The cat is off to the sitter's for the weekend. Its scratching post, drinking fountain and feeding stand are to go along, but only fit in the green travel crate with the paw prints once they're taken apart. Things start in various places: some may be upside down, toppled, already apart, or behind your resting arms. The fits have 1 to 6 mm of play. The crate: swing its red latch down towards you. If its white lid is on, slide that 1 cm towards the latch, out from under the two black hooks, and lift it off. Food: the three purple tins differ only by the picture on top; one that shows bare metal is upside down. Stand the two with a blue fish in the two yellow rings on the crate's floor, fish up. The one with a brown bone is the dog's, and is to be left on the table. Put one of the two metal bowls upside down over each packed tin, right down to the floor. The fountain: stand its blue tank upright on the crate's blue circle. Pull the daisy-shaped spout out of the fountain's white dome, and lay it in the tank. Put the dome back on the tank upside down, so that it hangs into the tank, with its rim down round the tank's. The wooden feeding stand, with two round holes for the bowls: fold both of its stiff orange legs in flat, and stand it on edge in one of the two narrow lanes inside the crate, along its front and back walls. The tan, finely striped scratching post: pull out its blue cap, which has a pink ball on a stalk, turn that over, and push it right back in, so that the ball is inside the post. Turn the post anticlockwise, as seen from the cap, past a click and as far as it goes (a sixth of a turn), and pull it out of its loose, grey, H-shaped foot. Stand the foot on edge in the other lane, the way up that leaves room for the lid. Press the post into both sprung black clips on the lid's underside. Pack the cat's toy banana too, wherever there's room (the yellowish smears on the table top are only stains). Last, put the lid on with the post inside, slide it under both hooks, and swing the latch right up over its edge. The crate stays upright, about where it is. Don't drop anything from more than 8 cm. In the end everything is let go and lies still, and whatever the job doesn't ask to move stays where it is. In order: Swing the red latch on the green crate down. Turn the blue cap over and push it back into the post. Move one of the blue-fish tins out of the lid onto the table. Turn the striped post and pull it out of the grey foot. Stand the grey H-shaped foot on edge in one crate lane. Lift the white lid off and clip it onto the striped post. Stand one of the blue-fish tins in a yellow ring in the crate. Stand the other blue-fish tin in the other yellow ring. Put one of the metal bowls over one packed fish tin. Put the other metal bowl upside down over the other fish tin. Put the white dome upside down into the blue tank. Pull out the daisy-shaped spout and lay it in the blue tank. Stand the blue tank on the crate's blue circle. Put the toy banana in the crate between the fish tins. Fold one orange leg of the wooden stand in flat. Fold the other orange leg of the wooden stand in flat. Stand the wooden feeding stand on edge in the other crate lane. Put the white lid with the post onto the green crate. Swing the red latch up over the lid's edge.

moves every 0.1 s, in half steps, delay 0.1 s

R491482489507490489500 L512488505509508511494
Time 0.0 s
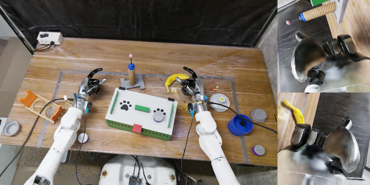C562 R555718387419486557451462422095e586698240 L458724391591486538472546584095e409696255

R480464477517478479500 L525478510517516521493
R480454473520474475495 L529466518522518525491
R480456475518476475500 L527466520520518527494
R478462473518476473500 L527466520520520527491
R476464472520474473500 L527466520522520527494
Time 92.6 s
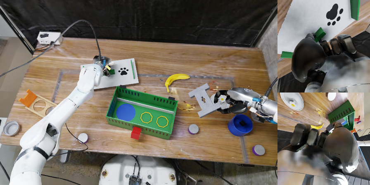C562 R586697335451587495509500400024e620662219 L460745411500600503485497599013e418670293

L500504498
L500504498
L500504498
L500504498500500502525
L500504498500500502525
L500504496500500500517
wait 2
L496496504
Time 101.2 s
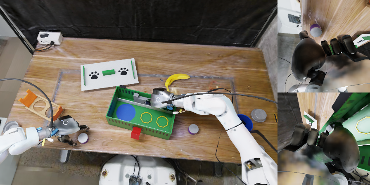C562 R524735360498587550595517473024e601676261 L429744318514598490557500582070e373663227

R498516500
R498514500
R500508498
R500506496
R500500500
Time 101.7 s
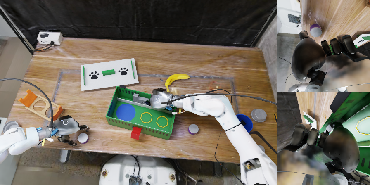C562 R524737360498586550595518473024e600677261 L429744318514598490557500582070e373663227

hold
hold
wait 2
R500502500500500500516
R500502500500500500516
R500502498500500500514
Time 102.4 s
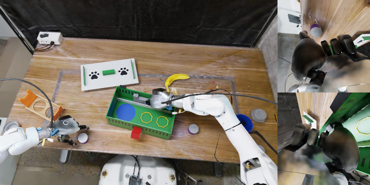C562 R524737360498587550595518473031e600677261 L429744318514598490557500582070e373663227

hold
hold
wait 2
R500474500 L500518504
R500456502 L501532508
R502448506 L504536506
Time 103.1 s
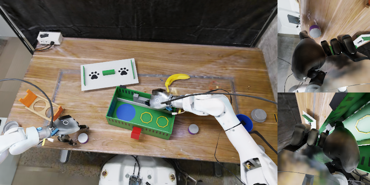C562 R523734359497587549595518473033e600676261 L428747319514599490557500582070e373664228

R507466508 L506520504
R504474504 L504516502
R504474502 L502516500
R502470504 L502518498
R504474506 L504514498
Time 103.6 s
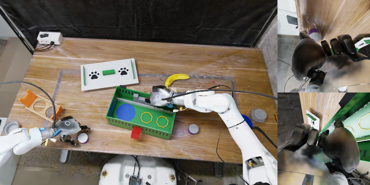C562 R523727359498587549595518473033e601675262 L428751319514599490557500582070e374667230

R502480504 L504514498
R502482502 L504512498
R502480502 L504512498
R504480502 L502512498
R504486504 L502508498
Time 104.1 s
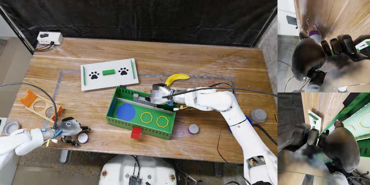C562 R523723359498587550595518473033e602674263 L428754320514599490557500582070e375668230

R504492504 L502504498
R502496502 L504502498
R502498502 L504502498500500500460
R502498502 L502502498500500500460
L500500498500500500460
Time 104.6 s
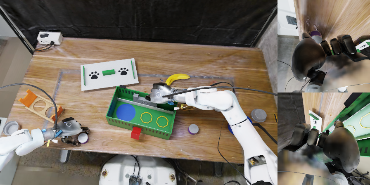C562 R523722360498587550595518473033e602673263 L429755319514599490557500582046e375668230

L500500498500500500460
L500502498498500500460
L500502500498500500460
hold
hold
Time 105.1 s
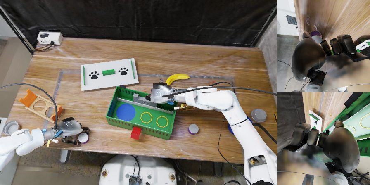C562 R524722360498587550595518473033e602673262 L429755319514598490557500582046e375667230

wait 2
R500474500501508514506 L500462500
R500450498500514528506 L502424500498500498490
R497448488500516534509 L509410509491498491490
R490460477498516534506 L513420513483496485490
R479466463496516534507 L515434515477496480490
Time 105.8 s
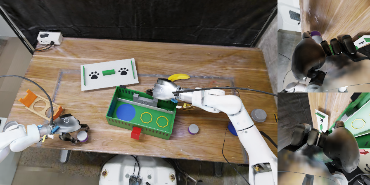C562 R522710359484584552585539464042e605676254 L431740319522596482555504583046e373663233

R477468459496516532506 L519440519474496478490e505502550
R475470458498516532508 L519446521472494478490e511516547
R473470458498516534506 L530440526472494474490
R471468456496516534507 L532444526474494474490
R469466456496516534505 L534450526474494474490
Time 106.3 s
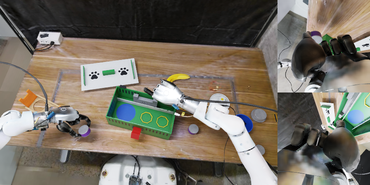C562 R516698352468577555564561453052e605683238 L437726322543581459553514583046e374663243

R471464458496516534507 L540454527472494474490
R469466458496516536506 L544456529472494474490
R469464460496516536507 L550458531472494474490
R469462458496516536505 L552460530472494474490
R469460460498516536507 L554460528472494474490
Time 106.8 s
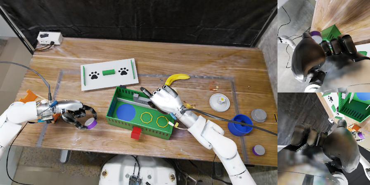C562 R510687344455566561535575445062e597692221 L448716327561555444553524581046e379669252

R469460460498516536506 L554460528472494472490
R469460460498516536508e447528433 L554462528470494472490
R465460458499514538506e441524434 L554462528470494472490
R455488487498510528500 L554460528472494474490
R447514520497506518500 L554460526472494474490
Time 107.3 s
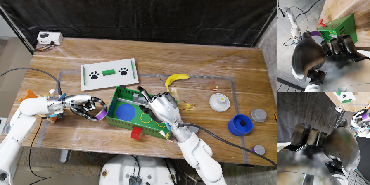C562 R503678337447551568505582443071e586699209 L461707333574523437555533577046e386676258

R465514520497502508500 L554460524470494472490
R485500509 L554462524470494472490e519512517
R498496502 L554464524470494474490e517510515
L554466522470496476490
L556462522470496472490
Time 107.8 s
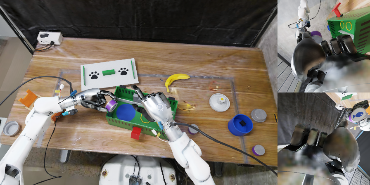C562 R499680340446550568502581442071e580702210 L473698339579488440560540570046e391680261

L556460522472494472490
L550464521474494476490
L543470515477496480490
L535476512481498483490
L520486505489498489490
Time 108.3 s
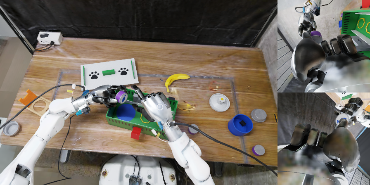C562 R499680340446550568502581441071e580702210 L484691344576460449565543563046e396685261

L516488505491498491490
L517486507491498491490
L519484507491498491490
L517486507491498493490
L514488505493498492490
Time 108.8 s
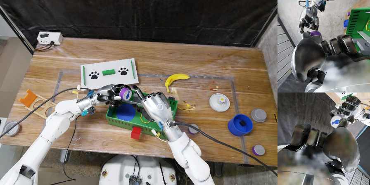C562 R499680340446550568502581441071e580702210 L488688346574451454567543561046e398687261

L512488505493498492490
L512488505493498492490
L510490503494500494490
L506492502
L502496502
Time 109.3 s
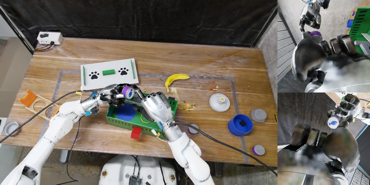C562 R499680340446550568502581441071e580702210 L490687346572446457568543559046e399688260

L502496502
L502496502
L500496502
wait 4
R491508511
R483516521498500500500
R482518525496500500500
R487510519
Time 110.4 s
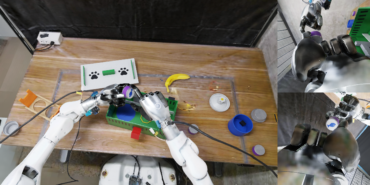C562 R496682342445551567501580440071e579703212 L490687346572445457568543559046e400688260

R491506515
R491508515
R493508515
R493508513
R493506513
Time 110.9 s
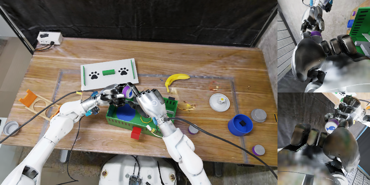C562 R494684345445551566501580440071e576704215 L490687346572445457568543559046e400688260

R491508513
R495504508
R498502504500502498460
R500500502500502498460
R500498500502500500460
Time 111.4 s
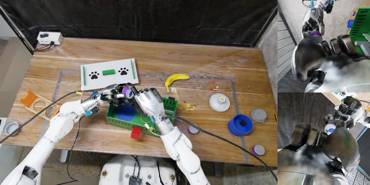C562 R493685347446552567501579439049e575705217 L490686346572445457568543559046e400688260

R500500500502500500460
R500500500500500500460
R500500500500500500460
hold
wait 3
L500502500500500500530
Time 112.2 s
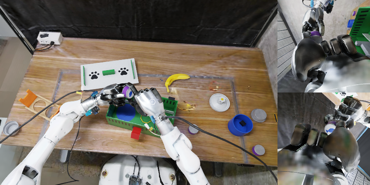C562 R493685347446551567501580440048e575705217 L490686346572445457568543559046e400688260

L500500500500500500530
L500500500500498500526
L500500500500500500505
hold
hold
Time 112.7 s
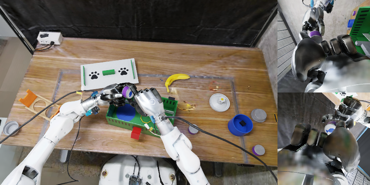C562 R493685347446551567501580440048e575704217 L490686347572445457568543559069e400688261

hold
R508518499493500488490 L479516513
R516536499485500479490 L458532525
R520530501487500479490 L456536531
R524530500486500477490 L456520525509498509500
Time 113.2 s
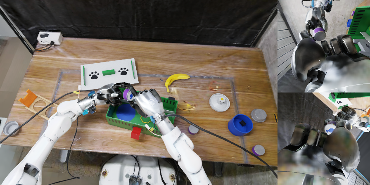C562 R494691347452562562509574433048e578704218 L484691350571445457568543559069e400686263

R526542500480500471490 L451506519515498515500
R528548500478500467490 L447484514522496523500
R528544502480500467490 L448472506526496528500
R528542502480500467490 L448466500530498530500
R526544502480500467490 L448474498530498530500
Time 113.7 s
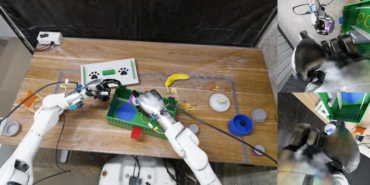C562 R501705346472584547527553420048e583702224 L472689352581469450559543568069e394680264

R524544500480498469490 L444484498528498530500
R524544502480498467490 L442490496528498532500
R526548504480500467490 L442494498528498532500
R522546504480500467490 L440494498530498530500
R524546504478498467490 L440496496528498530500
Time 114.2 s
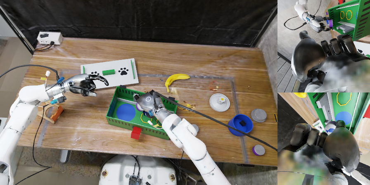C562 R508719345498596528538526411048e584699236 L459687351585504448547539579069e384669262

R522544506480498467490 L440498496528498530500
R521546509482500471490 L441498494528498530500
R518550505482500473490 L441498494528496530500
R512560503487500481490 L445500494526498528500
R504564506493498490490e501496512 L449502493524498526500
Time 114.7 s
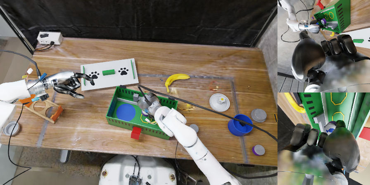C562 R513732345520597512542503409048e582697246 L446686350581535454537530588069e377660257

R500556502e506498502 L462502495515498519500
R506560500 L464502495515500519500
R506566500 L460504495520500523500e490486477
R506568494 L464500496517498521500e492494474
R504542494 L462504497519498521500
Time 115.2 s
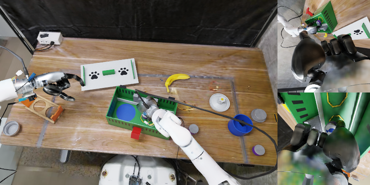C562 R513748346522597511543500410048e582698246 L435686349572559464530520593069e373653252

R504514498 L455514493524498526500
L455524493524498528500
L465530490520500525500e494502466
L475532488515500519500e500530470
L490510495508498505500
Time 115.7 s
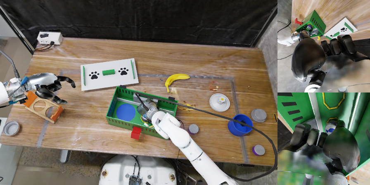C562 R513750345523597510543499410048e581698245 L426692348557579478526508596069e371650246

L492506497506498506500
L490512499509500509500e507534485
L490514497509500509500e509546485
L494506500508498503500
L492502501508500505500
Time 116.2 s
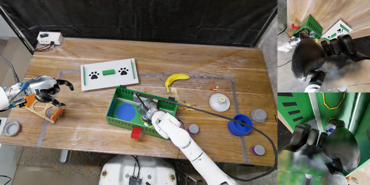C562 R513750345523597510543499410048e582698245 L423694348552584484525503597069e372657242

L490510499507500508500
L492512499507500508500e507526489
L496506498e507526491
hold
L500494502
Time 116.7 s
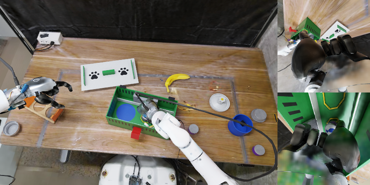C562 R513750345523597510543499410048e582698245 L422697348548587487525501597069e373660240

hold
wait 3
R500506500
R500512500
R500516498502502500490
R498520496
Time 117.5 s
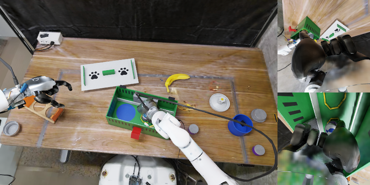C562 R514751346523597511542501409048e581698245 L422696348548587487525500597069e373660240

R495522492
R498520494
R498512496
R496506496
R498504496
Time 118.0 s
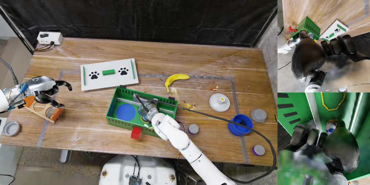C562 R514754346523597511542501409048e581699244 L422696348548587487525500597069e373660240

R498504498
R498504498
R496504498
R496502498
R500500500
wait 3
R500500500500500500523
R500500500500500500523
R500500500500500500519
hold
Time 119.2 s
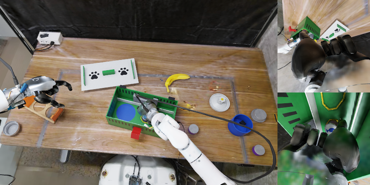C562 R513754346523597511542501409064e581699244 L422696348548587487525500597069e373660240

hold
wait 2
R500460500
R500420500
R506388506502502504500
R519384507502504506500
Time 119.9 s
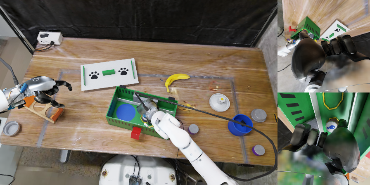C562 R513742344522597509541499409064e583697246 L422696348548587487525500597069e373660240

R532384502501506510500
R542384497499508514500
R562400492499510514500
R573418489499510514500e565468481
R579454483499510512506e572464465
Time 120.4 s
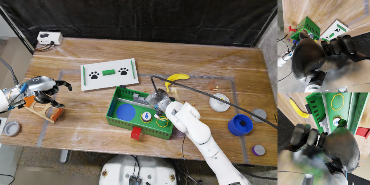C562 R524718341510599505536501407064e590693245 L422696348548587487525500597069e373660240

R583478482501508508506
R579492477496508506500
R579498477496508506500
R577500479499506508500e548468441
R579504477497506508500e546466439
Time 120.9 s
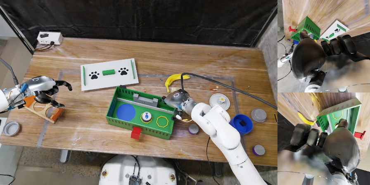C562 R541713337502600504531503405068e602687234 L422696348548587487525500597069e373660240

R561506482496506502500
R559510482496506504500
R561508478497506508500
R581512476497510508500
R551510484498506504500
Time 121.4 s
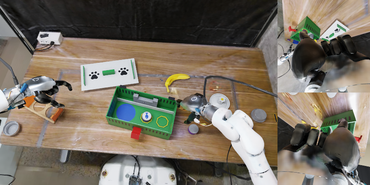C562 R557714332496600501527502404068e608683223 L422696348548587487525500597069e373660240

R545526485496506506500
R547538483497504510500
R557544484495508508500
R545554485495508508500
R533562488497506510500
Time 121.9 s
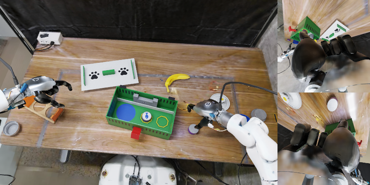C562 R567722329490599499523502403068e608682215 L422696348548587487525500597069e373660240

R531568488495508510500
R523550490496506506500
R514540493
R506538498500502502500
R506538498
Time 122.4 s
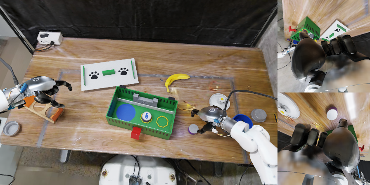C562 R573735328485599498519501402069e607683211 L422696348548587487525500597069e373660240

R500532496e500498498
R500526498498500502500
R502522496
R504518498
R502514500
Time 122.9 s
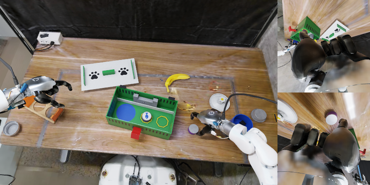C562 R573741327484599497518500402069e606684211 L422696348548587487525500597069e373660240

R502516500
R500516500500502502500
R500510500
R498504500
hold
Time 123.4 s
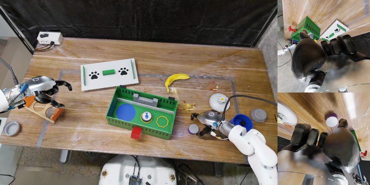C562 R574743327483599498518501402069e606685211 L422696348548587487525500597069e373660240

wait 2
R500520500
R500534502
R500538500
R498520500
R498514502498498500500
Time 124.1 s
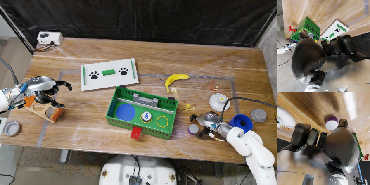C562 R574749327483599497517500402069e605685212 L422696348548587487525500597069e373660240

R498516502
R500516502
R502514502
R500514502
R500514502
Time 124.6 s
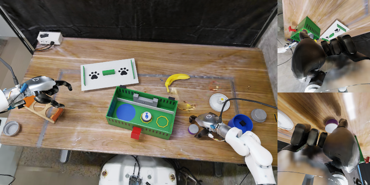C562 R574753327483599496518500402069e605686213 L422696348548587487525500597069e373660240

R498514502
R500508502
hold
R498498502500500502460
R498498502500500502460
